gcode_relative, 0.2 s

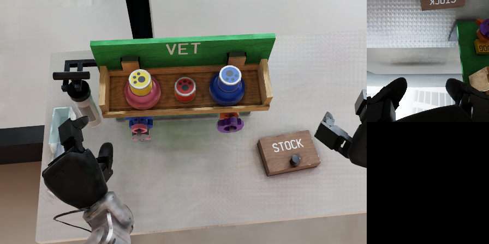R 297 -228 232, 79 -1 -61, 1 100 0, 54, tips -14 50 130, -16 114 128, -47 42 59. L 329 180 180, 88 -17 -43, 46 45 76, 50, tips 10 54 126, 10 112 133, 45 42 55. Camera 51 56 776, 43 -4 -90, -10 -100 0

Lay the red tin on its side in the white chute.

T1 G91 G1 X0.0 Y0.0 Z0.0 A0.0 B0.0 C0.0 S60.2
T2 G91 G1 X-5.4 Y-9.8 Z6.2 A10.1 B-2.1 C-3.1 S56.0
